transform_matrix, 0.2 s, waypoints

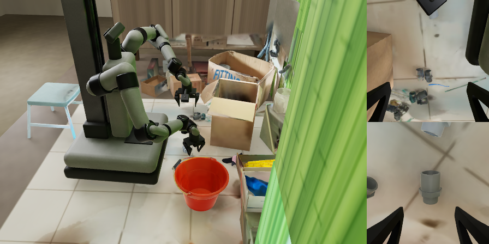R 365 2 76, 0 -1 -100, 79 61 -1, 60. L 311 173 279, 4 -2 -100, -100 1 -4, 89. Camera 448 -1290 1165, -9 82 -56, 99 11 0
right matrix: -0.609 0.793 -0.002 0.365 0.793 0.609 -0.007 0.002 -0.004 -0.006 -1.000 0.076; gripper: 0.060
left matrix: -0.009 -0.999 0.039 0.311 -1.000 0.009 -0.015 0.173 0.015 -0.039 -0.999 0.279; gripper: 0.089

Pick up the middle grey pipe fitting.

right matrix: -0.611 0.792 -0.005 0.363 0.792 0.611 -0.002 0.004 0.001 -0.005 -1.000 0.075
left matrix: -0.010 -0.999 0.039 0.311 -1.000 0.009 -0.015 0.173 0.015 -0.039 -0.999 0.279
